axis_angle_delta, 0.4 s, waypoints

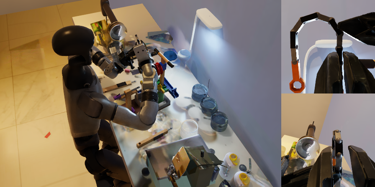R 265 115 298, 8 98 17, 94 -13 32, 17. L 266 125 265, 75 -8 65, -7 -100 -4, 5. Camera -43 -771 1028, 22 63 -75, 94 -33 0

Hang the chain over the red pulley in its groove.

right position: -0.2 0.9 0.1; rotation: 0.37 -0.61 0.70 0.6; gripper: 1.7
left position: 0.0 0.0 0.0; rotation: 0.61 -0.42 -0.67 0.1; gripper: 0.0
